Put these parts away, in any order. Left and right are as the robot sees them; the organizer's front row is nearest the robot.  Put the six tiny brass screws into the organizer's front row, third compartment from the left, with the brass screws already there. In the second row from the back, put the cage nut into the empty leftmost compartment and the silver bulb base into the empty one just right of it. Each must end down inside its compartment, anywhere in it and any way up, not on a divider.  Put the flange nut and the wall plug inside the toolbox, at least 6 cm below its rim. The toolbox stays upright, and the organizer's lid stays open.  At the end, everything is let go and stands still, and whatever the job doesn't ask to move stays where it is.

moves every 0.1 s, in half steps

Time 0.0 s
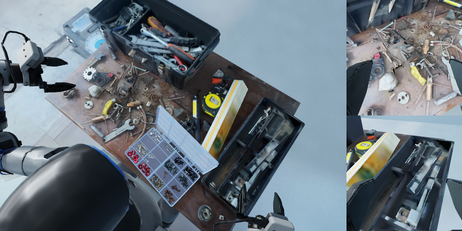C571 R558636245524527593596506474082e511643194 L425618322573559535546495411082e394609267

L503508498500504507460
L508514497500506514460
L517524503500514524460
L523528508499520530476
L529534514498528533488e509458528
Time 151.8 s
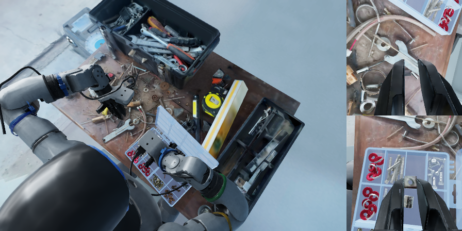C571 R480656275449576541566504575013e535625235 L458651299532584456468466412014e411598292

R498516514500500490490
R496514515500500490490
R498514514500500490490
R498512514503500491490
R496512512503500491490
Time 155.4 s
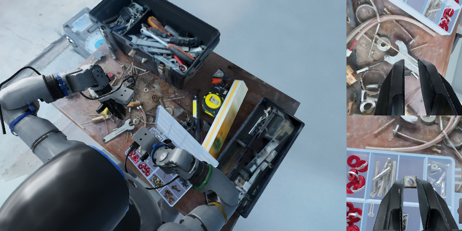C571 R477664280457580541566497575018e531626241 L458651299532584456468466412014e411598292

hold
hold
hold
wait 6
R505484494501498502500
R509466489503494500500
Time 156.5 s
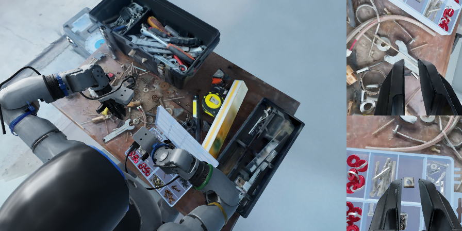C571 R477664280457580542566497575019e531626241 L458651299532584456468466412014e411598292

R518448470501490502500
R527444455497486502500
R540442453492488503500
R543440460491492501500
R528458478493496500500
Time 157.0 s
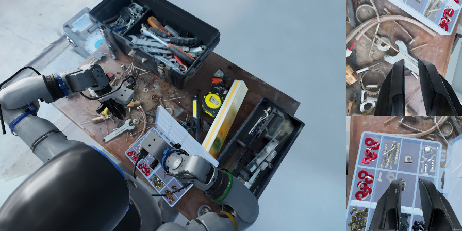C571 R486652273455581537562498579019e539617236 L458651299532584456468466412014e411598292

R508478487
R498494494
hold
hold
hold
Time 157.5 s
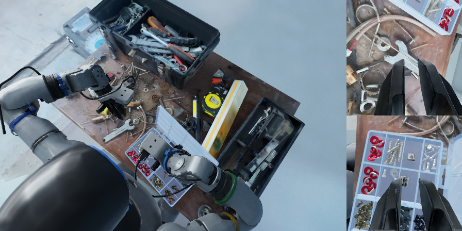C571 R486651271454581535560500580019e539615236 L458651299532584456468466412014e411598292

hold
hold
hold
hold
hold
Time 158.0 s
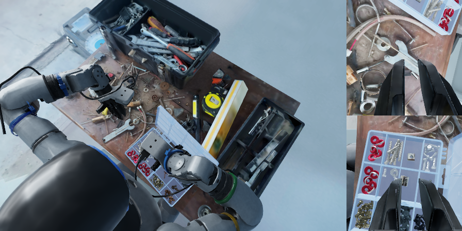C571 R486651271454581535560500580019e540615236 L458651299532584456468466412014e411598292

hold
hold
hold
hold
hold
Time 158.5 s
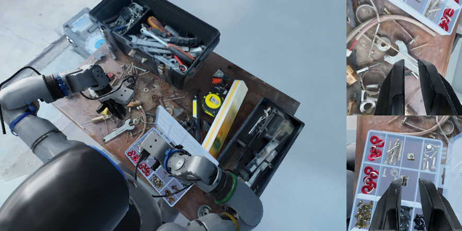C571 R486651271454582535561500580019e540615235 L458651299532584456468466412014e411598292

hold
hold
hold
hold
hold
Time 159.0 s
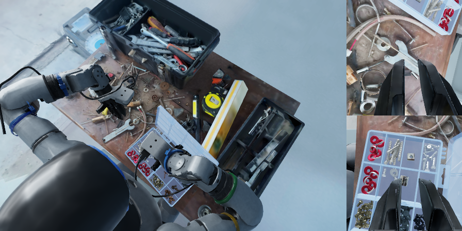C571 R486651271454582535561500580019e540615235 L458651299532584456468466412014e411598292

done
